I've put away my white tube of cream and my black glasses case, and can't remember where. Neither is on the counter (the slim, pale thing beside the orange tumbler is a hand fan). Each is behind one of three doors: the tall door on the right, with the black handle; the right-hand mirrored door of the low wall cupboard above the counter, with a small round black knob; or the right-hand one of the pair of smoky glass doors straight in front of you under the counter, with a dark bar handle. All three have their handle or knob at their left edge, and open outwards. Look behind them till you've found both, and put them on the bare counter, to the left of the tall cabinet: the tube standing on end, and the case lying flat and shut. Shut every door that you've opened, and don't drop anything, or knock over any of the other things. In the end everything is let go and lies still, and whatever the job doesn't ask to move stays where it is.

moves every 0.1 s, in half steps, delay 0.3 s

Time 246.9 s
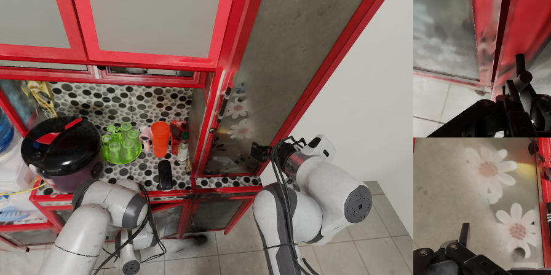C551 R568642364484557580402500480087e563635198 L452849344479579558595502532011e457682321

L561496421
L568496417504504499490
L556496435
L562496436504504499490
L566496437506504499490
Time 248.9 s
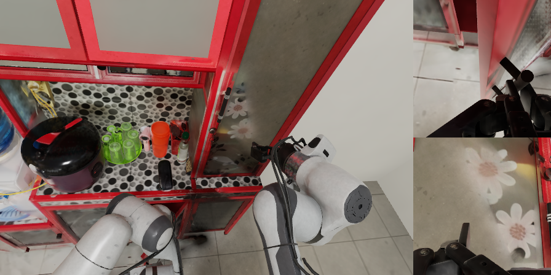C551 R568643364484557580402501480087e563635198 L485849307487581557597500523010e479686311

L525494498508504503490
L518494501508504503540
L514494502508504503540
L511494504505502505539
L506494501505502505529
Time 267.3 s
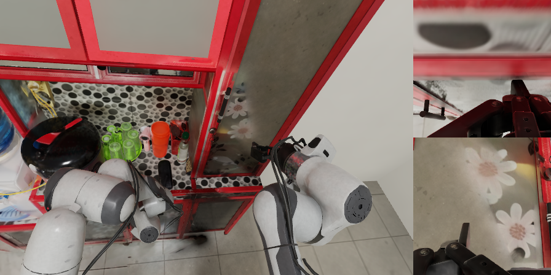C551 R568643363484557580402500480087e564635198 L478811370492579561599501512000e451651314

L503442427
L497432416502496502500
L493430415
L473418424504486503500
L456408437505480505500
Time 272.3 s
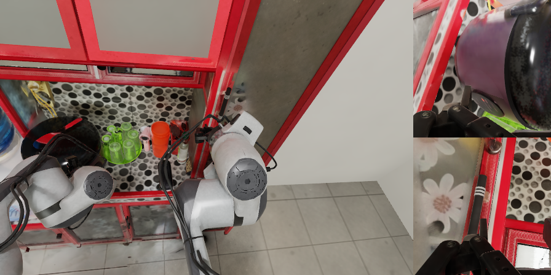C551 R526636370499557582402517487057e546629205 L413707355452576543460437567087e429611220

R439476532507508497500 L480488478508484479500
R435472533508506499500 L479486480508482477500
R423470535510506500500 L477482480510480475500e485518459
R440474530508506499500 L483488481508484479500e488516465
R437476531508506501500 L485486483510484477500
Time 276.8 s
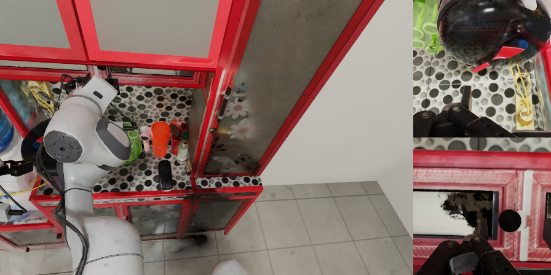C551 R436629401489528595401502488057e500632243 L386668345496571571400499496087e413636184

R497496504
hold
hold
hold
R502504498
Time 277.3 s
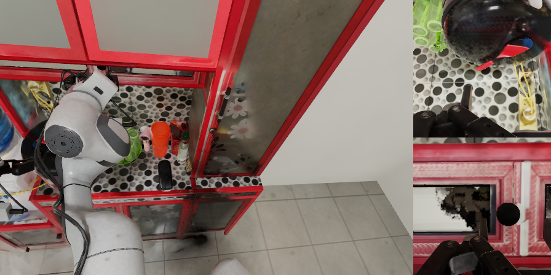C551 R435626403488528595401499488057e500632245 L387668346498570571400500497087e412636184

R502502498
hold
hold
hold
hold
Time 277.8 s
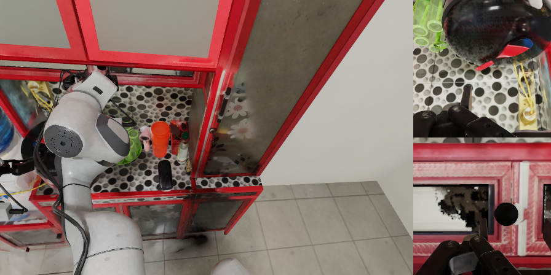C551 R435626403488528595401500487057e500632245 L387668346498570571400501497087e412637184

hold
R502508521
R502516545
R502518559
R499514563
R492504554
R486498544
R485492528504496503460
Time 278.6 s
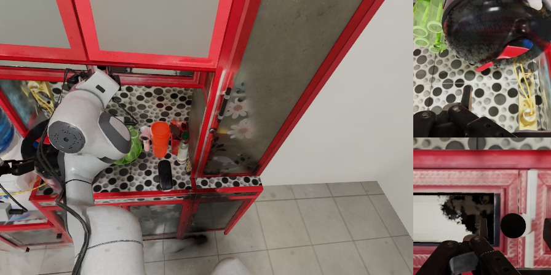C551 R436630408490529595401501489057e499632248 L387668345498571571400501497087e412637184

R485490516504496503460
R486490508504496503460
R487490504504496501460
R497492506504496501465
R503492509504498501471
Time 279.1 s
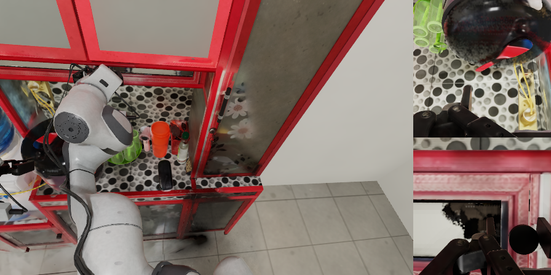C551 R435631414490529595401500489035e497633254 L387668345498571571400501497087e412637184

R503492509504498501471
R503492509504498501471
R503492507
R503492507
R503492507
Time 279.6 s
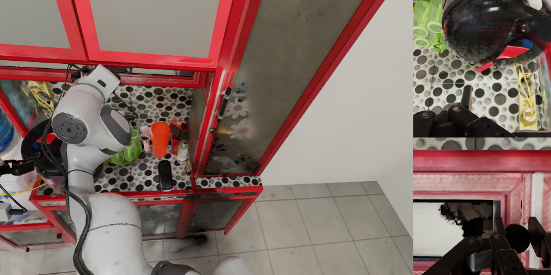C551 R434631413489529595401500488028e498632254 L387668345498571571400500497087e412637184

R503492507
R508492477504488501490
R515492448504478501490
R516492442502476500490
R524492421500470500490
R528492410500468500490
R529492418500470500490
R533492417500470500490
R536490415500468502490
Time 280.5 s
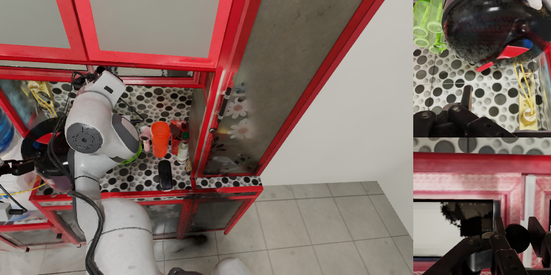C551 R436631407479528594402501478028e504628250 L387668345498571571400500497087e412637184

R539490418500468502490
R540490422502468502490
R539490432502472502490
R537490442504474503490
R536490447504478503490
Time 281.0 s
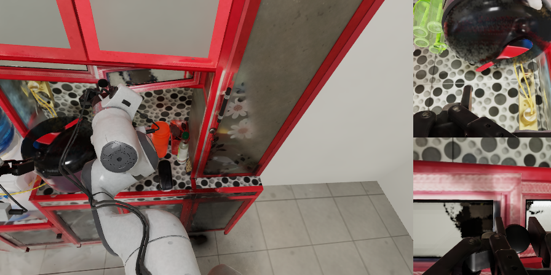C551 R442631390461529587409500459028e524616243 L387668345498571571400500497087e412637184

R535490451504478503490
R534490455504480503490
R534490455504480503490
R536490458504480503490
R538490456504480503490
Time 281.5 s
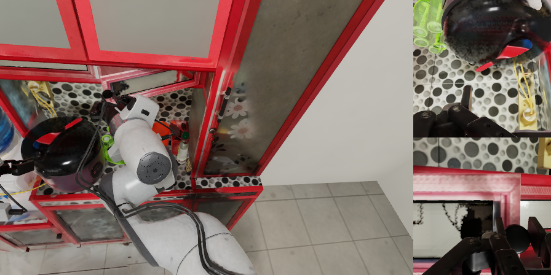C551 R447631381450529581415500447028e542610242 L387668345498571571400500497087e412637184

R541490454504480503490
R545488451504480503490
R555488445504478503490
R562488440504474503490
R575488432504470503490
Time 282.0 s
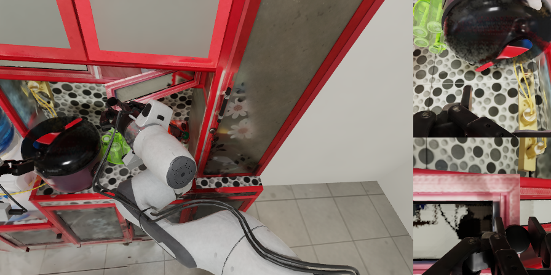C551 R452631374439529574423500437028e561609245 L387668345498571571400500497087e412637184

R586488426504466503490
R576488436502472500490
R585488436502470500490
R592488437502468502490
R590488441501468504490
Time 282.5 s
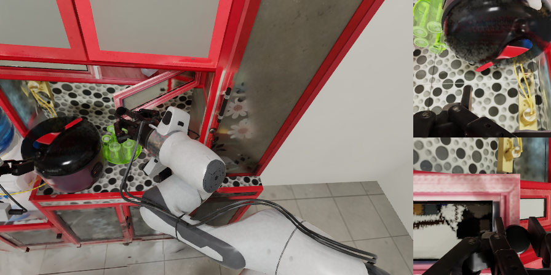C551 R461631365428529563434500425028e584613249 L387668345498571571400500497087e412637184

R598488442501466504490
R604488443501464506490
R598486451501466506490
R601486455501464508490
R605486460501464508490
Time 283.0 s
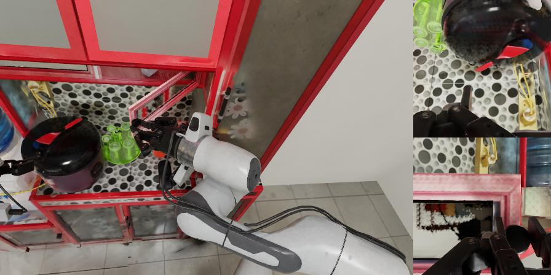C551 R472632357420531551446501416028e606625251 L387668345498571571400500497087e412637184

R598486465500466510490
R599486471500466510490
R600486475500466510490
R587486481499468508490
R586486485499466508490
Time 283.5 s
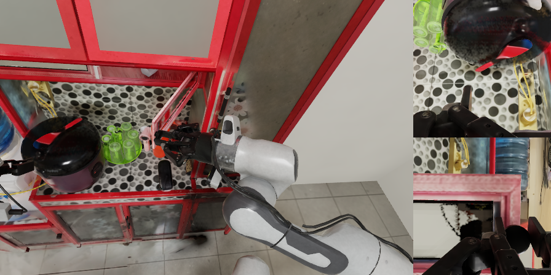C551 R491632348411531532466501406028e627649252 L387668345498571571400500497087e412637184

R587486489499464508490
R576486493497468508490
R576486497497466508490e516556535
R569486500497468508490e510534532
R563484501497468508490
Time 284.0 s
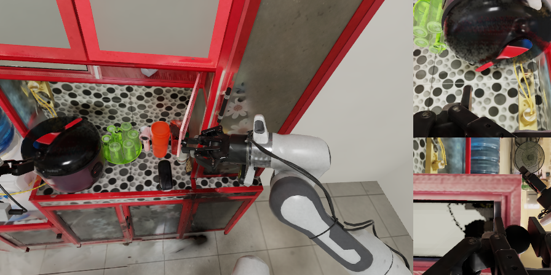C551 R507632345406531517483502402028e635665252 L387668345498571571400500497087e412637184

R550484503495474507490
R540484503495476507490e500494524
R530484505495480507490e498484520
R522484504495482505490
R513484504495484503490
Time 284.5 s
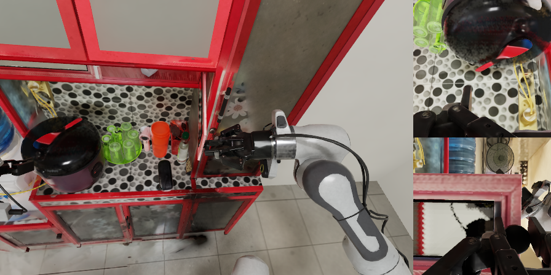C551 R521632344405530502499502400028e636671254 L387668345498571571400500497087e412637184

R509484504495486503490
R508484503495486503490e492466513
R508484503493486503490e492464511
R508484503493486503490
R500484502493490503490
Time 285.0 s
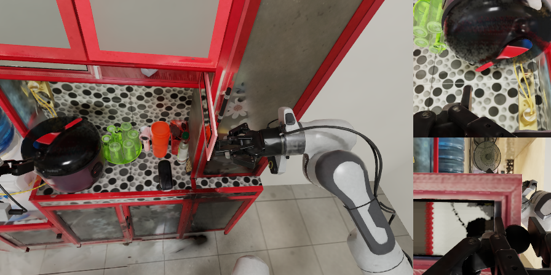C551 R527632345404529495506502400028e636670254 L387668345498571571400500497087e412637184

R494484501493492503525
R490484500493494503525e496480513
R488484500493494503525e496480513
R484498499494494499518
R476518498493492495509
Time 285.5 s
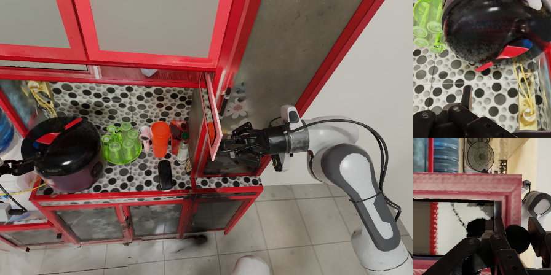C551 R530630345404528492509502400035e635667253 L387668345498571571400500497087e412637184

R474524497495492495500
R480522496495492495500
R489516496496494497500
R499510496
R505502497
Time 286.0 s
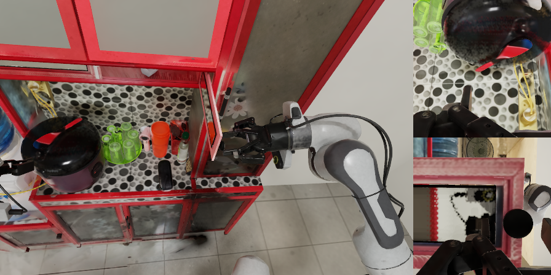C551 R529628346404527491510501401053e635665254 L387668345498571571400500497087e412637184

R507498497
R507496497
R507496497
R505498497
R505498497
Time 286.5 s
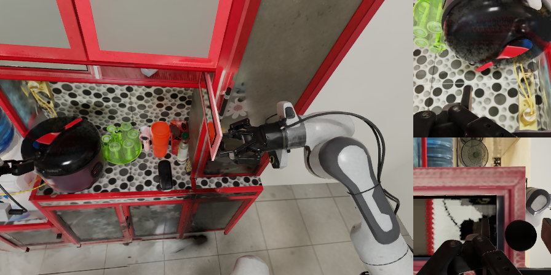C551 R528630346405528488512500401053e635664256 L387668345498571571400500497087e412636184

R503498496
hold
hold
hold
hold
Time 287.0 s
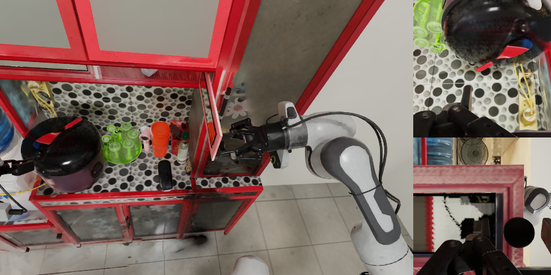C551 R528630346405528488513500401053e635665256 L387668345498571571400500497087e412636184

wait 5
L520490522505506497500
L541480544511514496500
L544478549513516496500
L554472562515520495500
L557468569518520491500
L561462578520522489500
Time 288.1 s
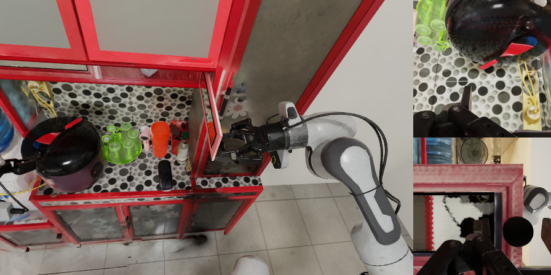C551 R528630345405528488513500401053e635665256 L390667347500570572400501500087e411636185

L547468565516518491500
L547468565516518493500
L549464568516518493500
L558460573518520491500
L548466563516516493500
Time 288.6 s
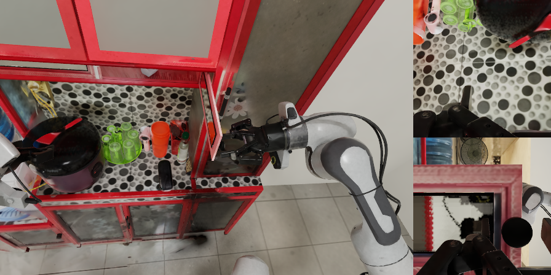C551 R528630345405528488513500401053e635665255 L400663357512563577401504511087e402634191

L550466564516516493500
L551464566518516493500
L560460572520516491500
L548466561516514493500
L552466564516514493500
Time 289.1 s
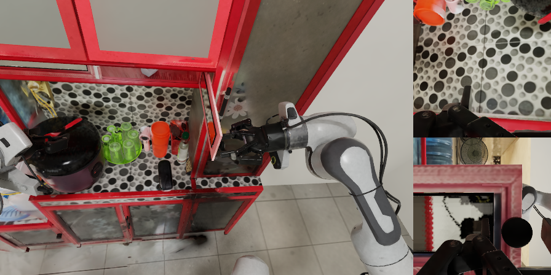C551 R528630345405528488513500401053e635665255 L410658367522556580403506522087e394632200

L553464566516512493500
L560458572518514491500
L550468560516510493500
L552466562515510495500
L553464564515510495500
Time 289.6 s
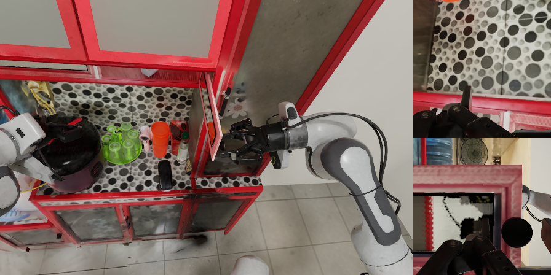C551 R528630345405528488513500401053e635665255 L421652376531547583405508531087e388630210

L560460572518510493500
L550466562515508495500
L554466562515508495500
L555464565517506495500
L563460570519506495500
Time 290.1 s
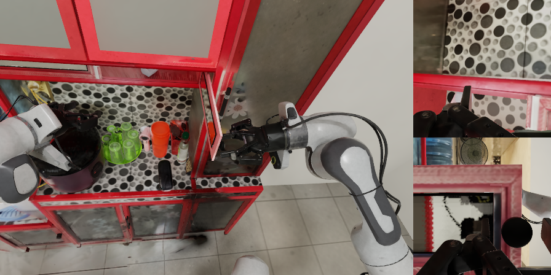C551 R528630345405528488513500401053e635665255 L433646387539538584408507539087e384626223

L550468560515506495500
L554468562515504497500
L555464565517504497500
L563460570519504495500
L551468558515502497500
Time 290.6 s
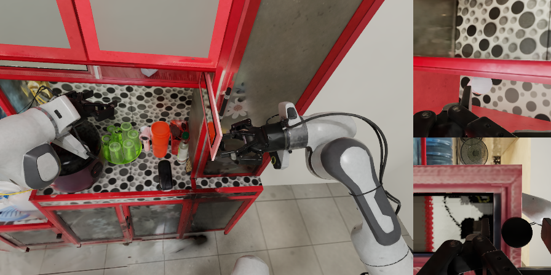C551 R528630345405528488513500401053e635665255 L443642395543531585410506543087e384624235

L554470562515502497500
L552470562514500499500
L552470564514500499500
L548472559514500499500
L534476547511498498500
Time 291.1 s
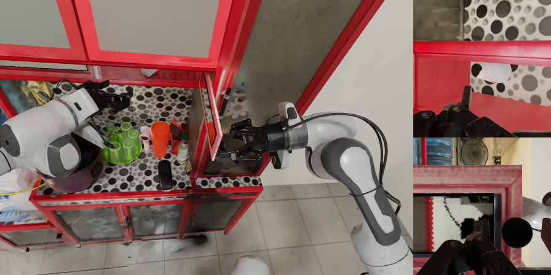C551 R528630345405528488512500401053e635665255 L453637403546523586411503546087e387621247

L523484543509498497500
L515490541506498499500
L511492539
L512494537
L510494532
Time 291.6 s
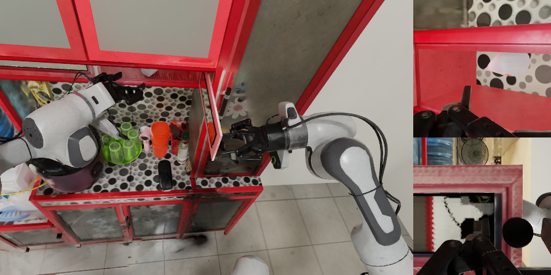C551 R528630345405528488512500401053e635665255 L461634411546519587412500547087e392619257

L511494530
L511494528
L511496528
L508496524
L505496519
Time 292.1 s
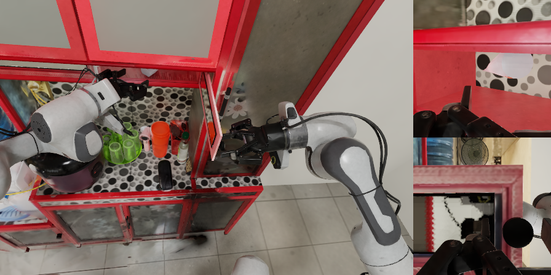C551 R528630345405528488512500401053e635665255 L463634415546518587412499547087e394619262

L501496514
L500496512
L501498508
L501500506
hold
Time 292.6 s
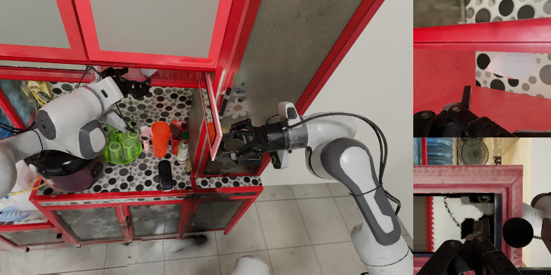C551 R528630345405528488512500401053e635665255 L464634417546518587412499547087e396619264

hold
hold
hold
hold
L504506521502504498500
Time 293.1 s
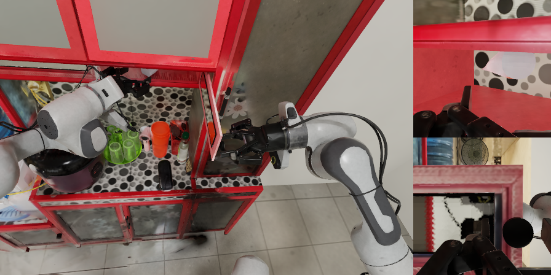C551 R528630345405528488512500401053e635665255 L465634419546516587411500546087e396620267

L509510542502510498500
L516512558502512498500
L521512563503514496500
L526512558502514498500
L529514554500512498500
L530512548500510500500
L528510546500508500500
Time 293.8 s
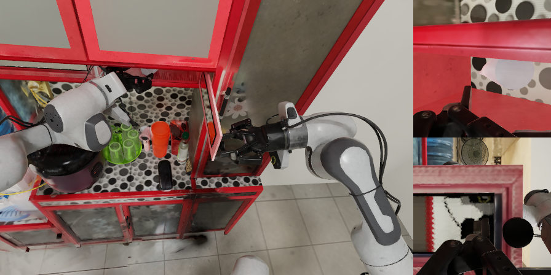C551 R528630345405528488512500401053e635665255 L466635427548515587412500548087e396623275

L525508541500506502500
L522508536500506502500
L514508525498506502500
L507506518498506500500
L500500500500500500500
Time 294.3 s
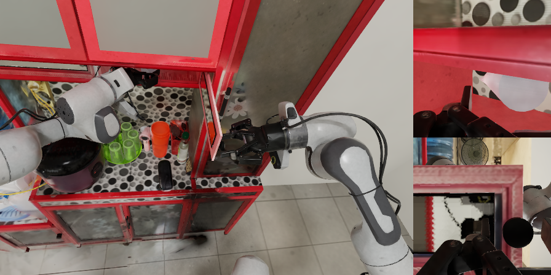C551 R528630345405528488512500401053e635665255 L471636434549514586413500550087e397626283

L500500500
hold
hold
hold
hold
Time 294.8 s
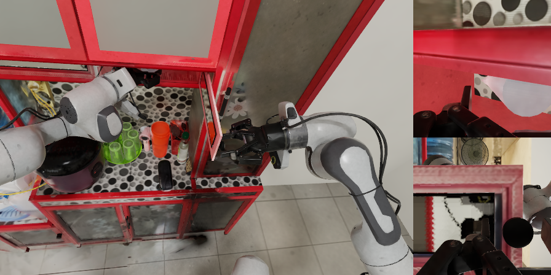C551 R528630345405528488512500401053e635665255 L472636435549513586413499550087e398627284

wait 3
L494504499507504505500
L490508498514506511500
L494508501514506511500
L497510506511506508500
L503510509508506503500
L508508510506506501500
L510504510504506501500
L509502508504504501500
L507502507504504501460
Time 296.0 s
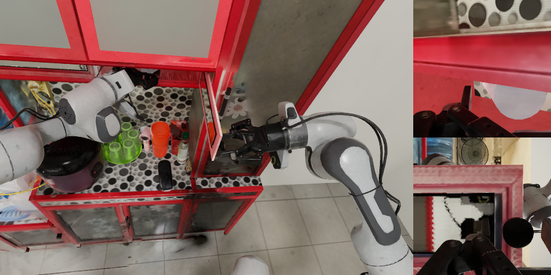C551 R528630345405528488512500401053e635665255 L470637436549512586414493550087e397628285

L505504505504504501460
L503504505504504501460
L503504505504504501460
L503504505504504501460
L504504503502504500460
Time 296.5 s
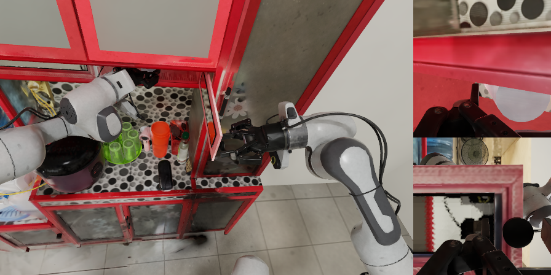C551 R528630345405528488512500401053e635665255 L471637436550512586414493551069e397629286

L502502502502502500460
L502502500500500500460
L502502498500500500460
hold
hold
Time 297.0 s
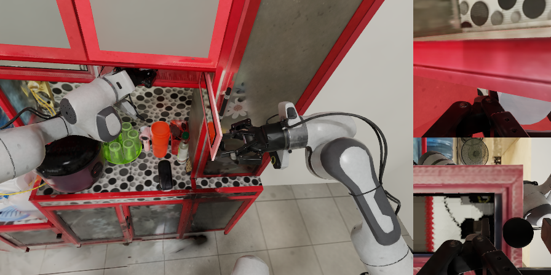C551 R528630345405528488512500401053e635665255 L472637437551510585415492552044e395631287

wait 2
L496498489
L491494482
L488492476
L488492476
L485490473
L485488473
L485486471
L485484471
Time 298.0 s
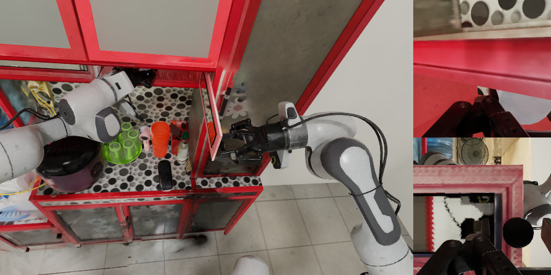C551 R528630345405528488512500401053e635665255 L471637436551510585415492552044e394631286

L487484471
L490486476
L493488481
L497490485
L498490487
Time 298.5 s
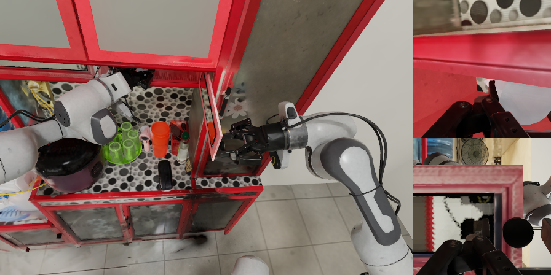C551 R528630345405528488512500401053e635665255 L469636433551510585415492552043e392630284

L498492489
L497496493
L497500495
hold
hold
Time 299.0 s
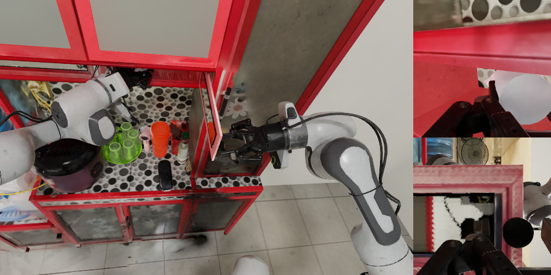C551 R528630345405528488512500401053e635665255 L469635431552509585415491552043e392630282

hold
hold
hold
hold
hold
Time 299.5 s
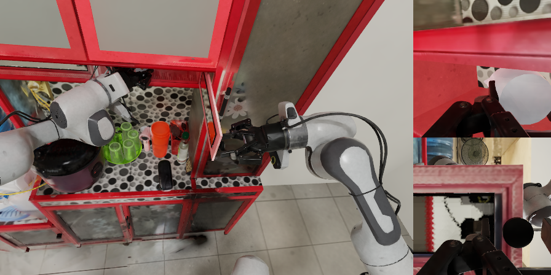C551 R528630345405528488512500401053e635665255 L468635431551510585415492552043e392629281

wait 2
L484500477
L470500452
L470500450
Re494486489 L463500434
Re494484487 L463502424
L468500427
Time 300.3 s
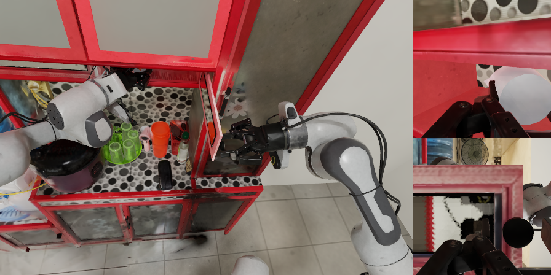C551 R528630345405528488512500401053e635665255 L466635428551510585415492552043e391628278

L465500421
L463498414
R502504502 L467496421
R502506502e489474480 L465492414503504496490
R502506502e491476482 L463490410503506496490
